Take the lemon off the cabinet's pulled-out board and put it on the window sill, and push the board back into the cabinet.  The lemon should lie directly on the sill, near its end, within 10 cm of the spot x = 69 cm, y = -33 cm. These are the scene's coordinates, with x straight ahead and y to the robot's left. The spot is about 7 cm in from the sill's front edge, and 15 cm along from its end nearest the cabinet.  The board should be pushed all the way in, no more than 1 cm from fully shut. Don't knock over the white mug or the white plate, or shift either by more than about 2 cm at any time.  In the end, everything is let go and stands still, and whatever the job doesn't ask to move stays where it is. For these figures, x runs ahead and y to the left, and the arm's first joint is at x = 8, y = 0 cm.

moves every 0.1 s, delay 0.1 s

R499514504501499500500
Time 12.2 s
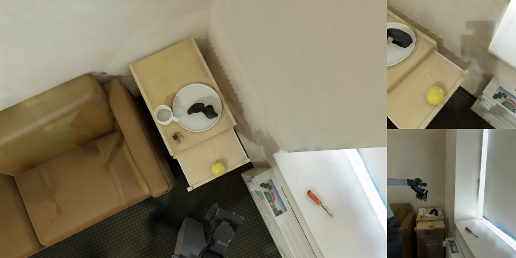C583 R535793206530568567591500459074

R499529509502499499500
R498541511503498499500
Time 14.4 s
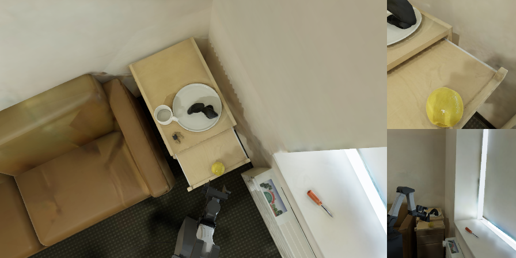C583 R533860227528550582595500468074

R494518501
R494522499500498500500
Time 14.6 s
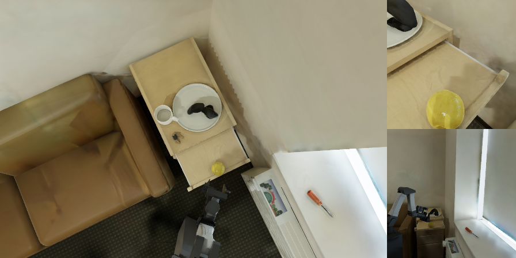C583 R533861228528548583595500468074

R494523498
R495519499
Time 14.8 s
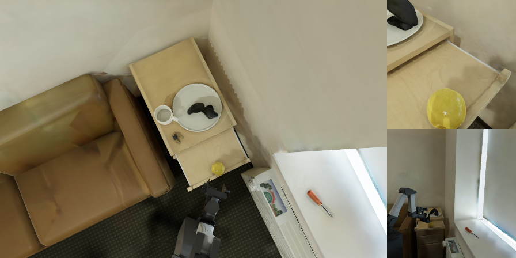C583 R533863228528547584595500469074

R495516501500498500500
R495517501
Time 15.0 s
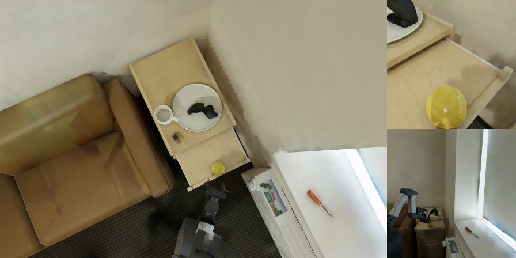C583 R533865228528547584595500469074

R494519500
R494517498498498500500
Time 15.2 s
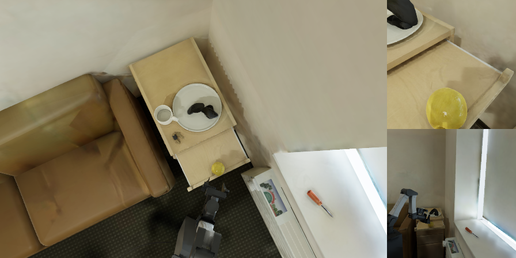C583 R533866229528546584595500469074

R494513497498498500500
R495511496
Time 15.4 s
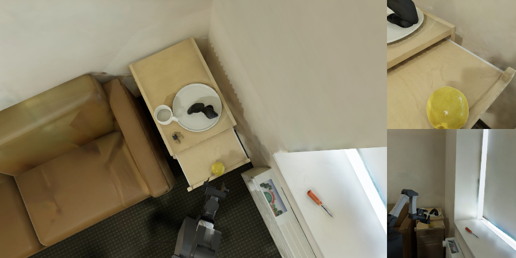C583 R533867229528545585595500469074

R495512495497498501500
R495513494497498501500
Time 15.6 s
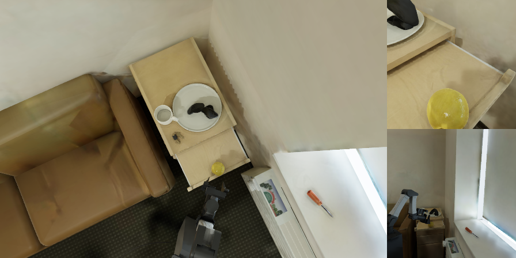C583 R533866230528545585595500469074

R494514494496498501500
R495512495497498501500
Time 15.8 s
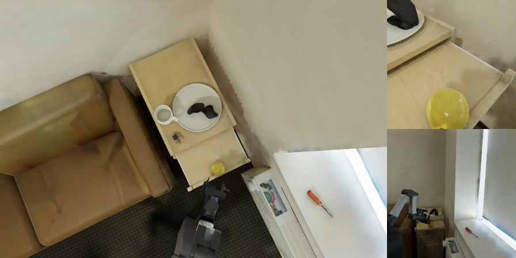C583 R533867230528545585595500469074

R495509496497498501500
R496505497
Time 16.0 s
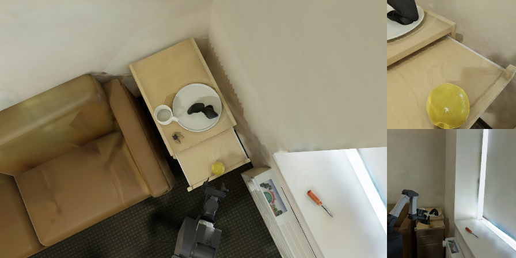C583 R532869229527546584595500470074

R497502498
R498502498
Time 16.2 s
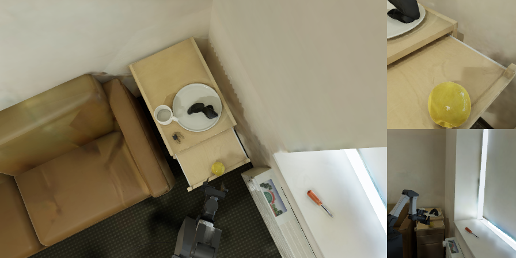C583 R532869229526547584596500470074

R499502498
R499502498
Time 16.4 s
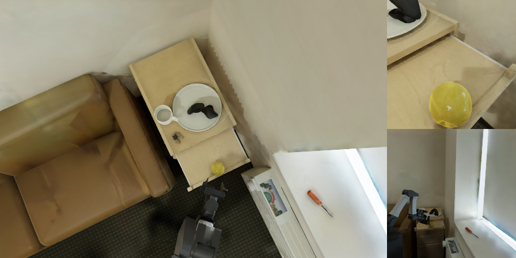C583 R532869229526547585596500471074

R500502498
R500502498
R500502498
R500502498
R500502498
R500502498
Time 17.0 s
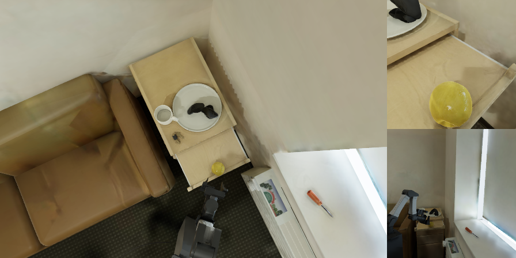C583 R532869229526547585596500471074

hold
hold
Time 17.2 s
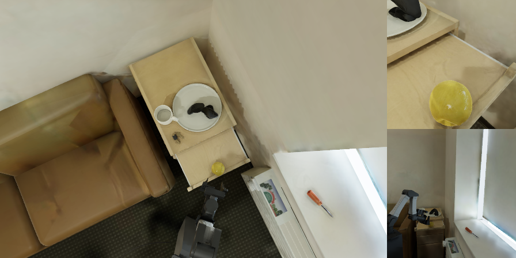C583 R531869229526547584596500471074

hold
R504503513
R508506526
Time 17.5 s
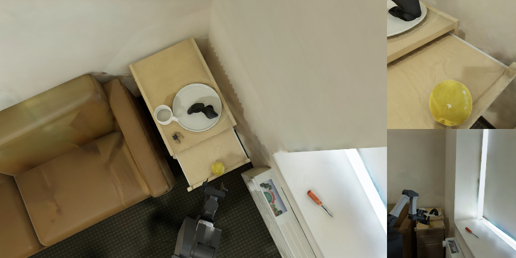C583 R531870229526548584596500471074

R511508535
R510509533
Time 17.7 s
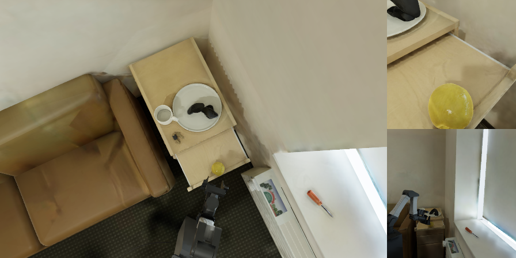C583 R533870233526547584596500471074

R507512524
R505513518
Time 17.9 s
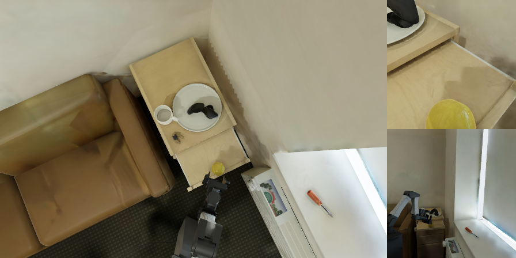C583 R535871238526546585596500471074

R503512514
R503509513
